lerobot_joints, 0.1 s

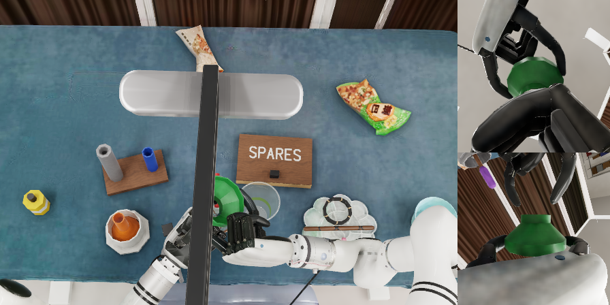R joints 56 -86 -3 -82 -126 98 -87, 305 -6 351, 83 56 1, -51 74 43, 85, tips -2 81 136, -11 156 146, -18 70 92, -34 75 80, -51 77 69. L joints -35 -112 0 -87 93 80 -105, 299 22 297, 14 -29 95, 87 -42 -25, 50, tips 0 91 126, 16 135 147, 20 69 88, 37 74 78, 53 77 69. Camera 7 -18 1209, 42 0 -91, 0 -100 0
{"right_j1.pos": 55.5, "right_j2.pos": -86.1, "right_j3.pos": -3.0, "right_j4.pos": -82.3, "right_j5.pos": -125.9, "right_j6.pos": 97.8, "right_j7.pos": -87.2, "right_grip.pos": 81, "right_thumb_x.pos": -1.7, "right_thumb_y.pos": 81.1, "right_thumb_z.pos": 136.3, "right_index_x.pos": -10.7, "right_index_y.pos": 155.7, "right_index_z.pos": 146.2, "right_middle_x.pos": -17.9, "right_middle_y.pos": 69.5, "right_middle_z.pos": 92.4, "right_ring_x.pos": -34.4, "right_ring_y.pos": 74.7, "right_ring_z.pos": 80.3, "right_little_x.pos": -50.5, "right_little_y.pos": 77.0, "right_little_z.pos": 69.2, "left_j1.pos": -35.1, "left_j2.pos": -111.7, "left_j3.pos": 0.2, "left_j4.pos": -86.6, "left_j5.pos": 93.0, "left_j6.pos": 80.1, "left_j7.pos": -105.3, "left_grip.pos": 48, "left_thumb_x.pos": 0.0, "left_thumb_y.pos": 91.3, "left_thumb_z.pos": 126.1, "left_index_x.pos": 16.3, "left_index_y.pos": 134.9, "left_index_z.pos": 147.2, "left_middle_x.pos": 20.5, "left_middle_y.pos": 68.8, "left_middle_z.pos": 87.5, "left_ring_x.pos": 37.1, "left_ring_y.pos": 73.7, "left_ring_z.pos": 77.7, "left_little_x.pos": 53.1, "left_little_y.pos": 77.5, "left_little_z.pos": 69.0}

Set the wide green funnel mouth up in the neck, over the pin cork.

{"right_j1.pos": 56.9, "right_j2.pos": -83.5, "right_j3.pos": -3.5, "right_j4.pos": -82.9, "right_j5.pos": -125.1, "right_j6.pos": 95.6, "right_j7.pos": -85.3, "right_grip.pos": 66, "right_thumb_x.pos": -1.7, "right_thumb_y.pos": 81.1, "right_thumb_z.pos": 136.3, "right_index_x.pos": -10.7, "right_index_y.pos": 156.2, "right_index_z.pos": 146.0, "right_middle_x.pos": -17.9, "right_middle_y.pos": 69.5, "right_middle_z.pos": 92.4, "right_ring_x.pos": -34.4, "right_ring_y.pos": 74.7, "right_ring_z.pos": 80.3, "right_little_x.pos": -50.5, "right_little_y.pos": 77.0, "right_little_z.pos": 69.2, "left_j1.pos": -33.5, "left_j2.pos": -112.9, "left_j3.pos": 1.4, "left_j4.pos": -83.1, "left_j5.pos": 93.7, "left_j6.pos": 81.1, "left_j7.pos": -104.1, "left_grip.pos": 55, "left_thumb_x.pos": -0.1, "left_thumb_y.pos": 91.8, "left_thumb_z.pos": 125.6, "left_index_x.pos": 16.4, "left_index_y.pos": 134.3, "left_index_z.pos": 147.1, "left_middle_x.pos": 20.5, "left_middle_y.pos": 68.8, "left_middle_z.pos": 87.5, "left_ring_x.pos": 37.1, "left_ring_y.pos": 73.7, "left_ring_z.pos": 77.7, "left_little_x.pos": 53.1, "left_little_y.pos": 77.5, "left_little_z.pos": 69.0}
